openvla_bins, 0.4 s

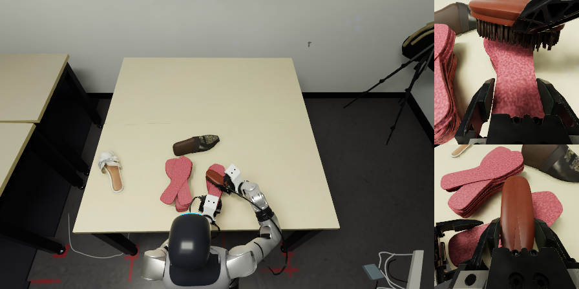R 16 162 1076, -70 -12 70, 61 -62 50, 43. L -18 241 1089, 19 -49 85, 96 27 -7, 57. Camera 1121, 2 -55 -84

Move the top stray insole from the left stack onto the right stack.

128 127 128 129 128 128 77 128 129 128 128 128 128 136
